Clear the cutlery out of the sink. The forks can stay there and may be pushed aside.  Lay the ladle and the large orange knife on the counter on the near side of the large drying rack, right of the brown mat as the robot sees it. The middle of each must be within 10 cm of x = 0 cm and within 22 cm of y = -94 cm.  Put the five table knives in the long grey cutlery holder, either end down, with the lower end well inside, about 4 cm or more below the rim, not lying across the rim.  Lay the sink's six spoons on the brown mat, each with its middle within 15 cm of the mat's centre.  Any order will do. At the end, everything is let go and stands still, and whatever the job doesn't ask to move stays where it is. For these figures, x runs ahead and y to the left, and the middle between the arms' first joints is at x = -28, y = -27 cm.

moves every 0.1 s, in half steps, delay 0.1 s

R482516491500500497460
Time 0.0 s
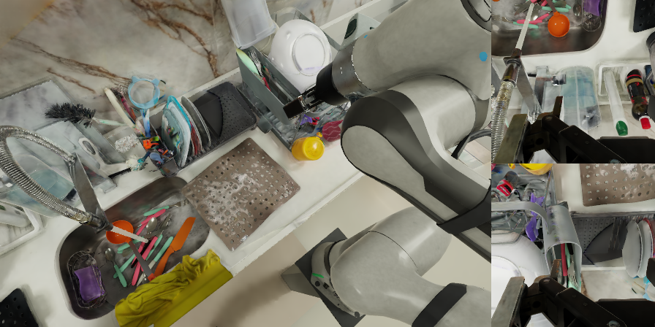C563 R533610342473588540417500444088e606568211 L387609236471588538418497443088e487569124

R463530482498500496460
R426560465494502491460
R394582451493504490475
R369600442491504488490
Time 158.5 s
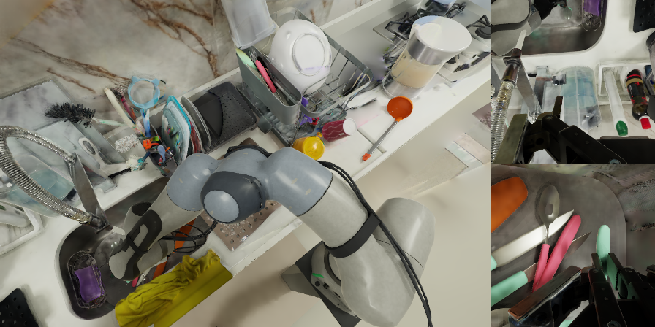C563 R389741254459577452435438456013e499617296 L387609236471588538418497443088e487569124

R499486502
R502490501
R503496502
hold
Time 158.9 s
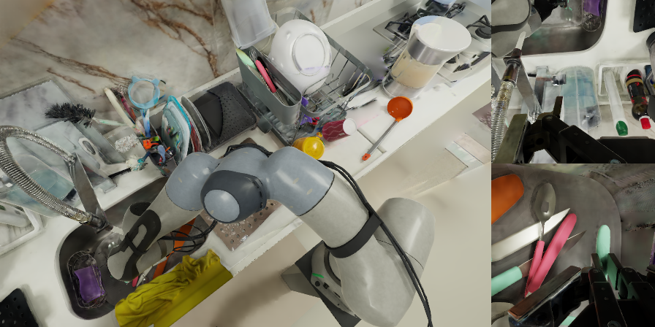C563 R388739254459577452436438455013e499616296 L387609236471588538418497443088e487569124

hold
hold
hold
hold
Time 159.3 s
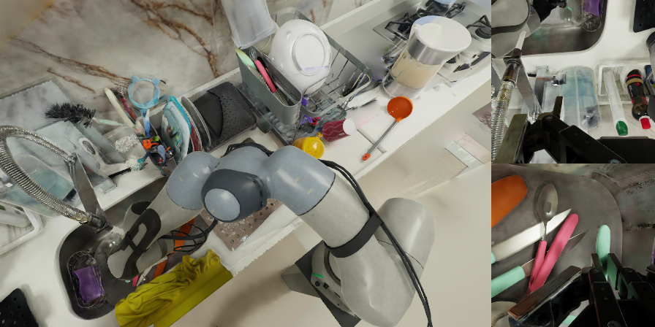C563 R389739254459577452436438455013e500615297 L387609236471588538418497443088e487569124

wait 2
R511482508
R524462521500502500490
R557428547502506497490
R587400570506510489490
R615384586507514480490
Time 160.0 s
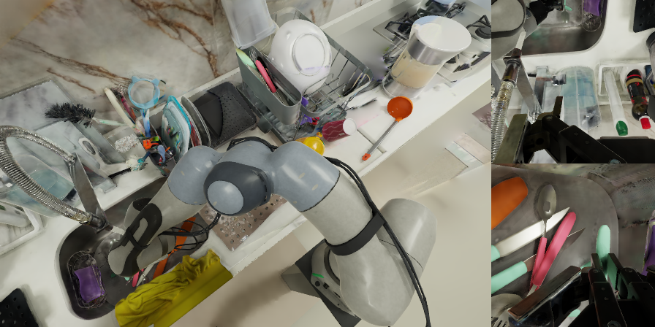C563 R391734257458577452435437457013e502610299 L387609236471588538418497443088e487569124

R634376595510518473490
R635384586511522468490
R631396575514526465490
R617412565515528466490
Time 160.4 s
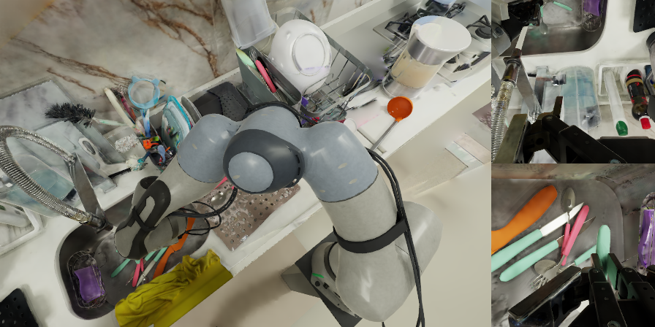C563 R407718271462582458426445460013e512588302 L387609236471588538418497443088e487569124

R602420554516530469490
R584428545515530474490
R571432538515532476490
R564434535516532479490
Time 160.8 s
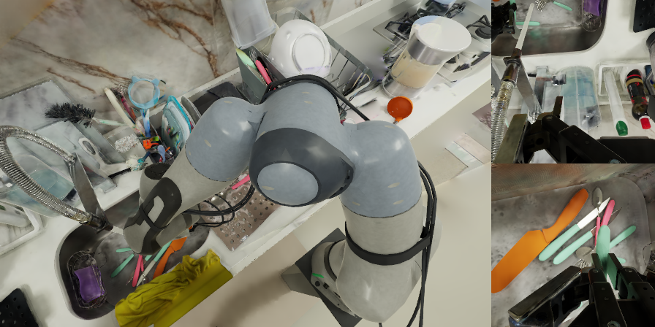C563 R423708279469589467415459467013e521570294 L387609236471588538418497443088e487569124

R559434534514534481490
R559434534513534482490
R559434534513536482490
R561436535512536484490
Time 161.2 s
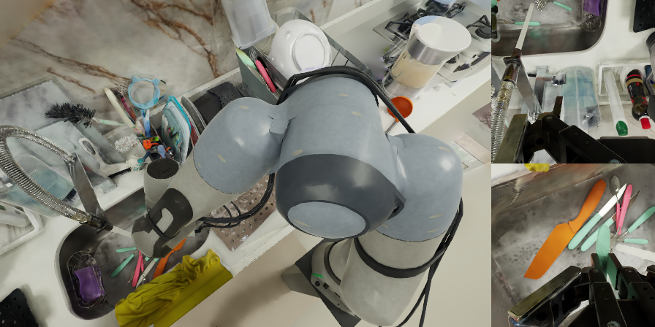C563 R433702285474594477407470479013e527559284 L387609236471588538418497443088e487569124

R561438535510538483490
R562442537509538484490
R562444537509540484490
R567448540506544485490
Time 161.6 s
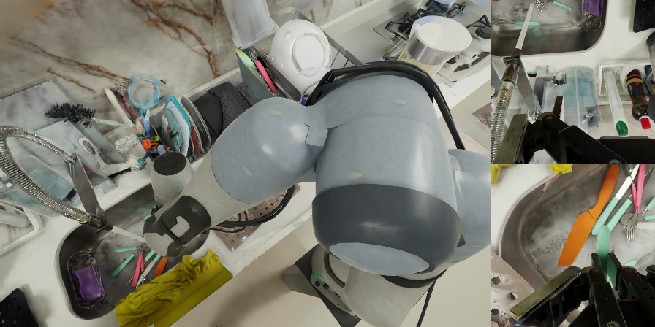C563 R444696290479597484402478497013e535553276 L387609236471588538418497443088e487569124

R572448541505548484490
R587450547500560483490
R599450554497568480490
R622452561494582478490
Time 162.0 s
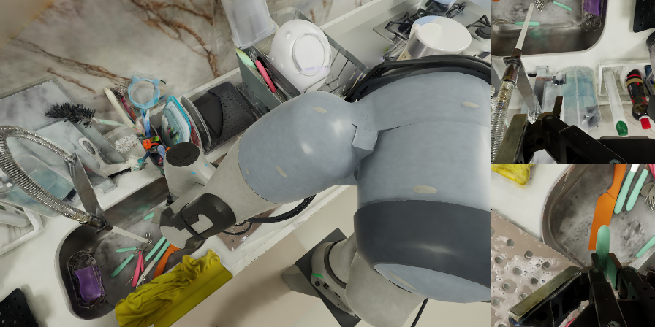C563 R458692297485598488403488523013e543548272 L387609236471588538418497443088e487569124

R637454570494592475490
R633466569494592475490
R624478565495586476490
R586504549498564483490
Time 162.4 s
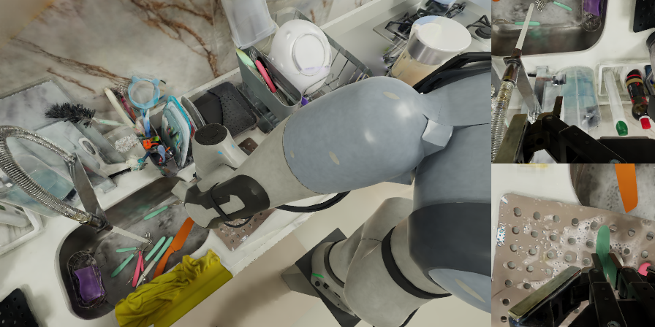C563 R479690305492599486423503564013e554544269 L387609236471588538418497443088e487569124

R551528536502544487490
R518534523504524491490
R494536521506514495490
R480536523507508498490
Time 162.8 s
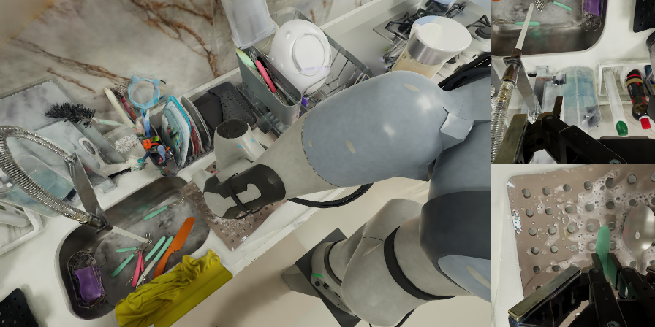C563 R491693308496599484439510579013e556544269 L387609236471588538418497443088e487569124

R475536524507506498490
R473536522506504499490
R472534521506504499490
R469524522504504501490
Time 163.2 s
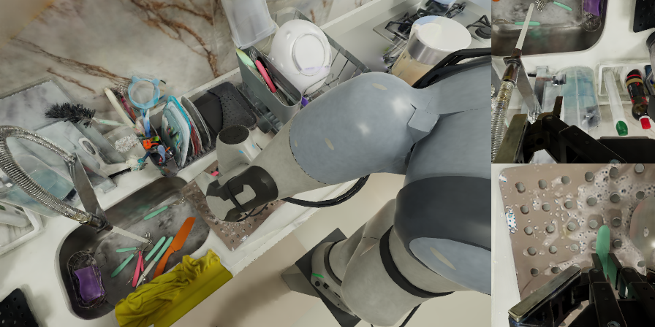C563 R492699308497599485441510580013e553545272 L387609236471588538418497443088e487569124

R467512520504502501490
R464504521506502502490
R462498521505502504490
R462496521505502504490
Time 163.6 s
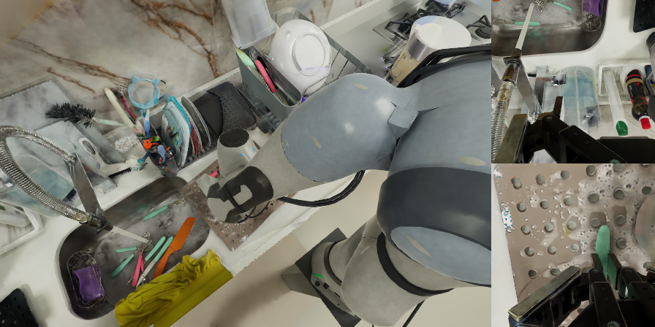C563 R493701308497599485441510580013e551546274 L387609236471588538418497443088e487569124

R463496520
R466498515
R476502509
R486506502
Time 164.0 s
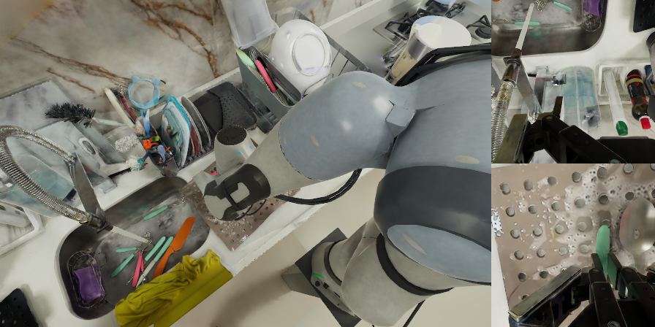C563 R489700311495599487441508581013e550546275 L387609236471588538418497443088e487569124

R496506499
hold
R504498501
R504496501
